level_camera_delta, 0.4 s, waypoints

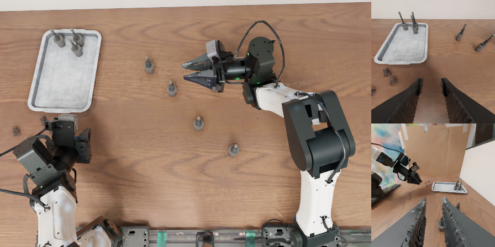R -18 707 385, -100 0 -6, -6 -1 100, 31. L -312 793 255, 8 57 82, 100 -2 -9, 30. Camera 895, -3 94 33, 100 3 0

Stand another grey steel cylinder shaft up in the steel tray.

R500500500500500500501 L657496489517505496508
